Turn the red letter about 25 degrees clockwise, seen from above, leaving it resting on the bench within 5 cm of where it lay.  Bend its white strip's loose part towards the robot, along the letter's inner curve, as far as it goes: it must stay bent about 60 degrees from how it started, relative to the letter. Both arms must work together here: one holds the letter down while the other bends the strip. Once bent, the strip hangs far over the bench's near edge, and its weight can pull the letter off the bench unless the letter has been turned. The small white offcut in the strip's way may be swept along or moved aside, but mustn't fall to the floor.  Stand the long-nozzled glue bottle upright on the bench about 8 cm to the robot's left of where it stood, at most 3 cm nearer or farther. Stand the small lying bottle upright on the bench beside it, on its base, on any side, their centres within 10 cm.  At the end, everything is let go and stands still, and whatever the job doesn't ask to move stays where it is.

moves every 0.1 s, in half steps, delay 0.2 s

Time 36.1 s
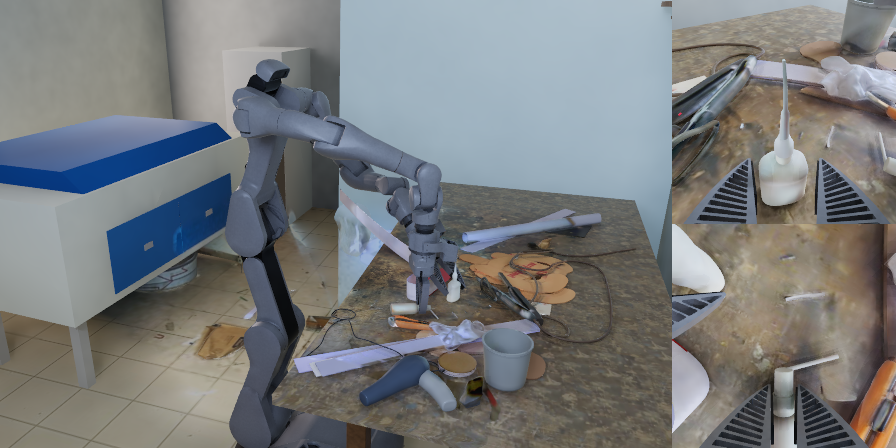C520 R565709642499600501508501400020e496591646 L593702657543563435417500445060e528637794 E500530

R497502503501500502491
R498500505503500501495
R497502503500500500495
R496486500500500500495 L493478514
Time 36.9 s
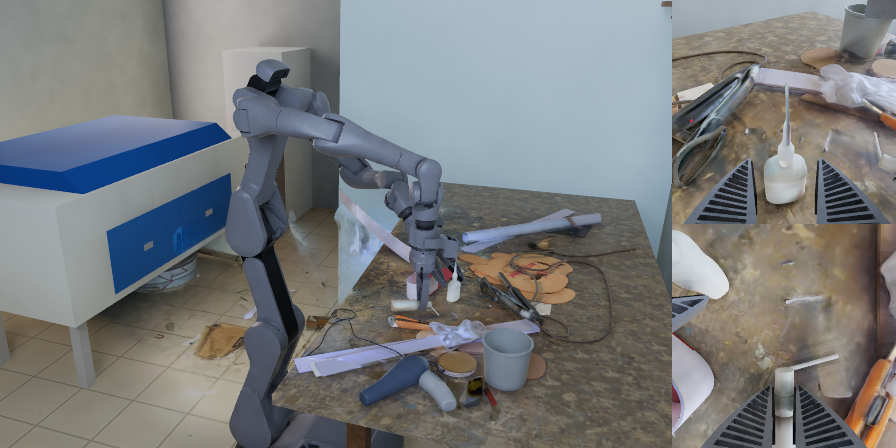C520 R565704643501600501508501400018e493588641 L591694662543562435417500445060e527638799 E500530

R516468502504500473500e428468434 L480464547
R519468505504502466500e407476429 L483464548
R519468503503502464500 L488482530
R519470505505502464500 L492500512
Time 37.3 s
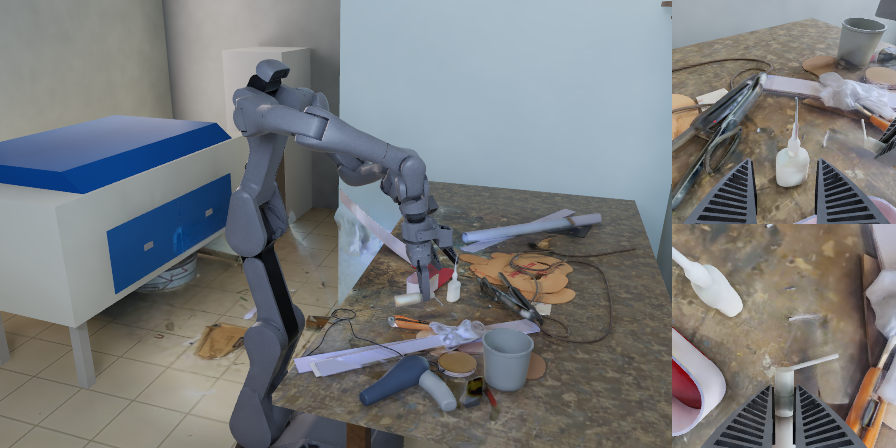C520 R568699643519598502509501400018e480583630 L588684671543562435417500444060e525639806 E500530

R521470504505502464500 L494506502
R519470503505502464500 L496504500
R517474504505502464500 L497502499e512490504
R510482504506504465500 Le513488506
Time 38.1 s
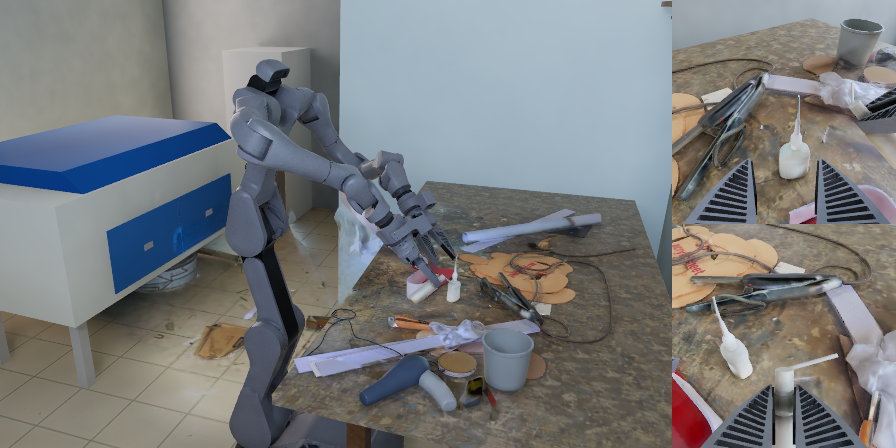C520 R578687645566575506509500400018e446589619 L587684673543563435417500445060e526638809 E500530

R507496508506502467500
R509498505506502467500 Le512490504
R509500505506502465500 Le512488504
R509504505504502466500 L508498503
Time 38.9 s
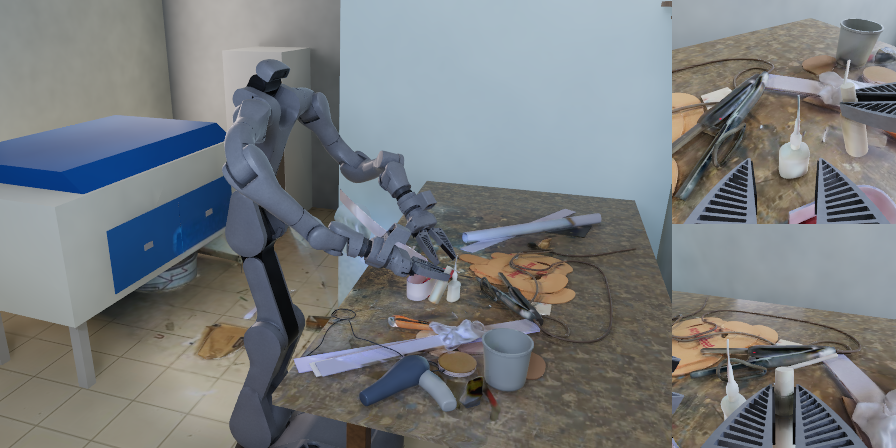C520 R584683646593535507508501400018e437604622 L587684673543563435417500445060e527636810 E500530

R512514513503500469500
R510516513503500471500
R505520513504500479500
R502524510504500488500 Le510490503
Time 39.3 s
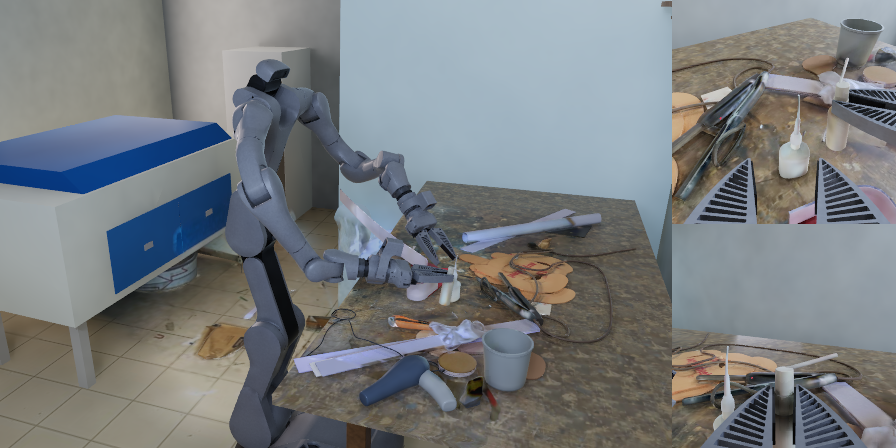C520 R587682647599509507507500400018e444619628 L587684673543563435417500445060e527636810 E500530

R502516506501500493500 Le510490503
R501510504501502493500 L507498501
R502510499e493528520
R500512500e489522515
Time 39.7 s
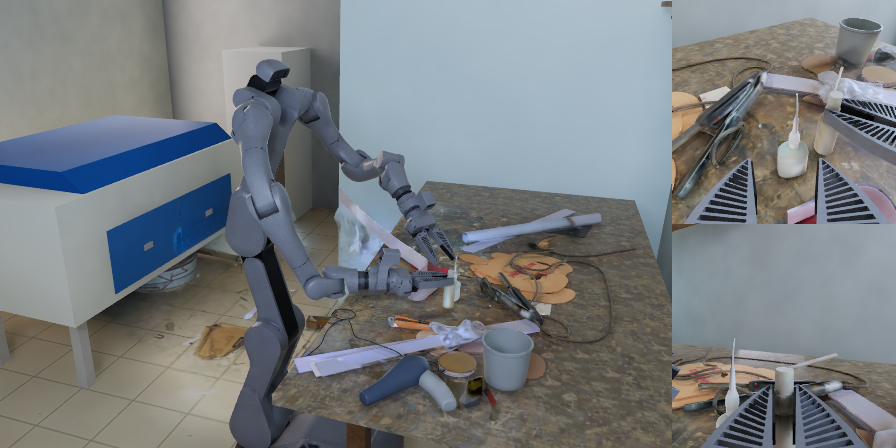C520 R588685648600501508508500400018e446629635 L587684673543563435417500445060e528635811 E500530

R496522500
R497516499
R501504497
R500500496
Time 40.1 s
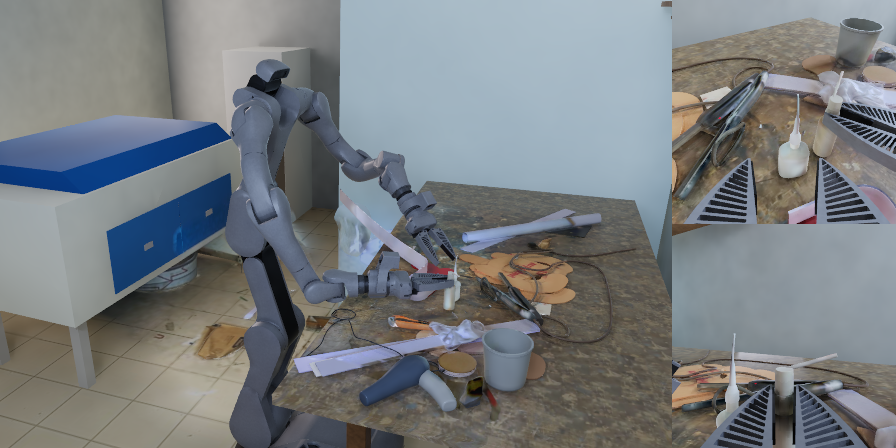C520 R588688649600501508508500400018e446632638 L587684673543563435417500445060e528635811 E500530

R502500495
R502498495
R500498496
R500500496
R502500495
R502500495
R502500495
R500498496
R500498496
R502500495
R502500495
R502500495
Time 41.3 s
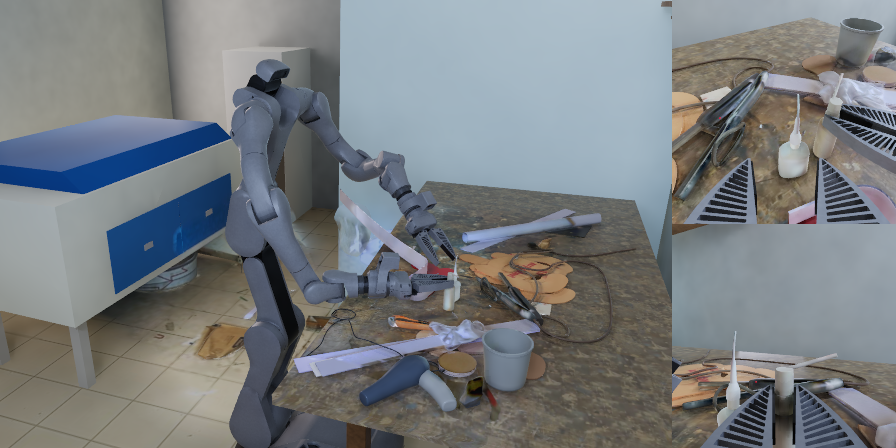C520 R588688648600501508508500400018e446632638 L587684673543563435417500445060e528635811 E500530

R500500496501500502527
R500500496501500502527
R502498495500502500515
R502500495
hold
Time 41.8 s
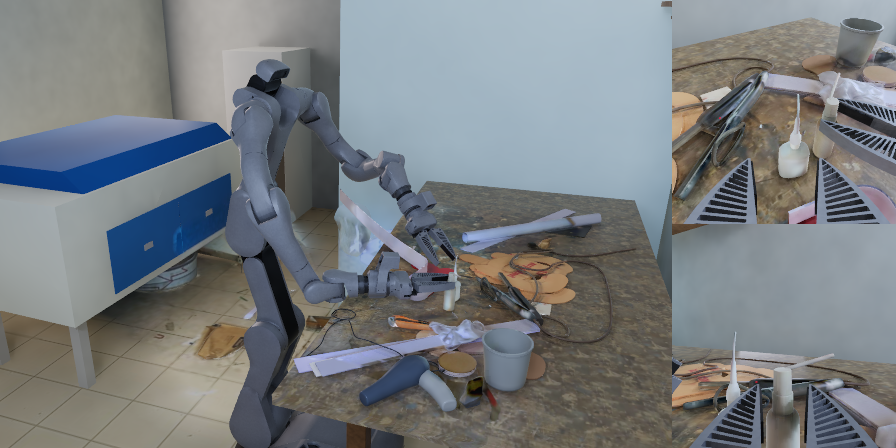C520 R588687648600501508508501400043e445632637 L587684673543563435417500445060e528635811 E500530

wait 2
R473496496
R450492494
R460494492
R453462491
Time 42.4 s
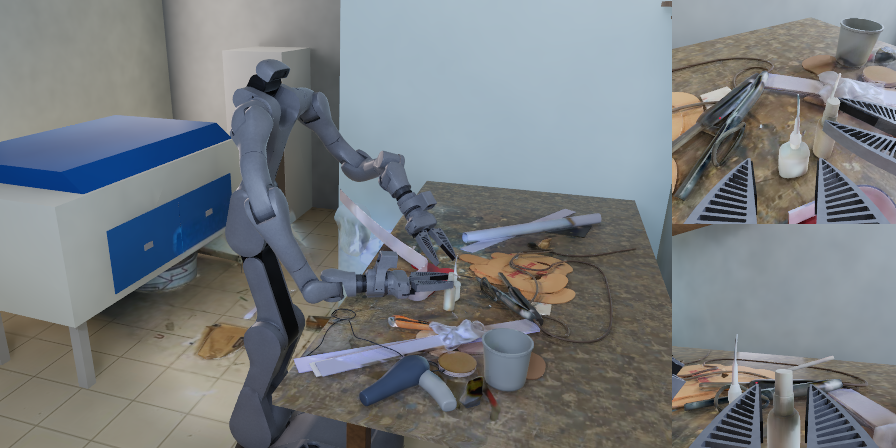C520 R583686648600501508508501400043e442630635 L587684673543563435417500445060e528635811 E500530

R433432494e426438456
R457450483e444458473
R484488481
R497504497
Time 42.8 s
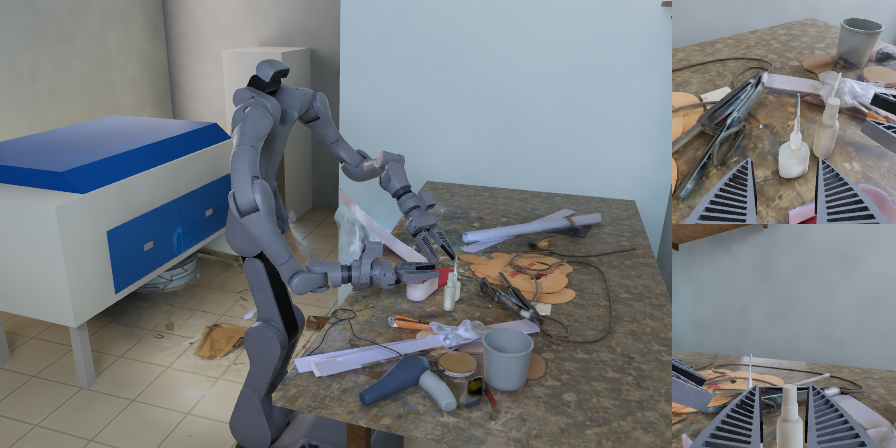C520 R574677648600500508508501400043e435623630 L587684673543563435417500445060e528635811 E500530

hold
hold
hold
hold
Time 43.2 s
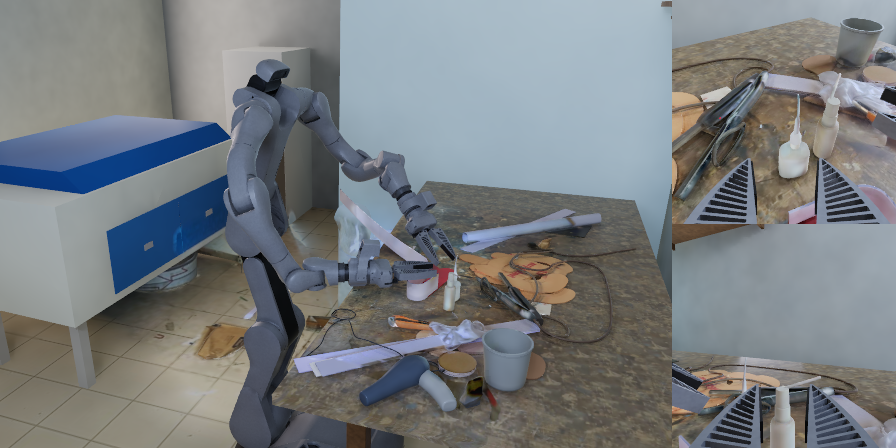C520 R573677647600501507507501400043e433622629 L587684673543563435417500445060e528635811 E500530

hold
hold
hold
hold
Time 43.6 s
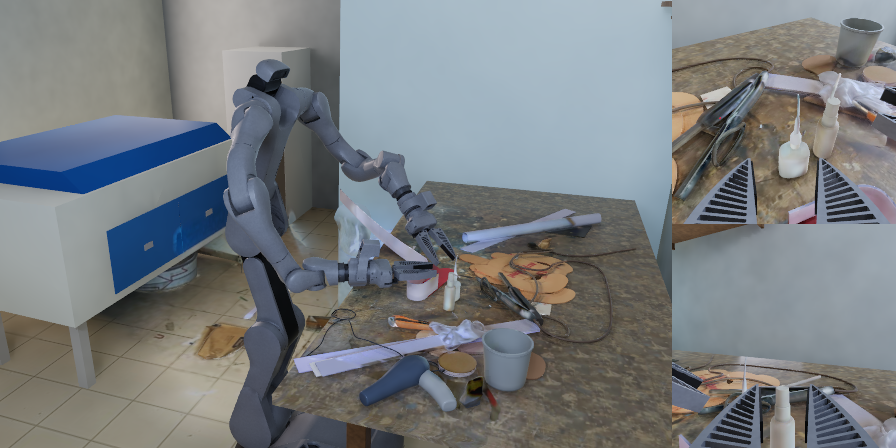C520 R573678647600501507507501400043e433622629 L587684673543563435417500445060e528635811 E500530

hold
hold
hold
hold
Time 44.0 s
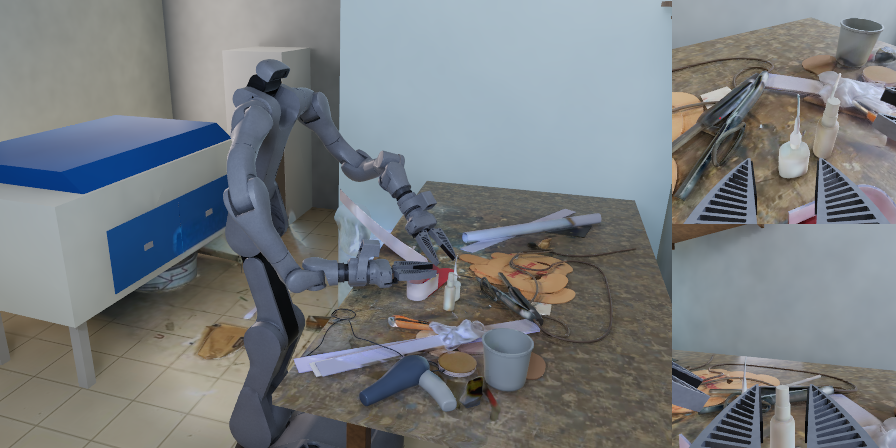C520 R573678647600501507507501400043e433622629 L587684673543563435417500445060e528635811 E500530

done
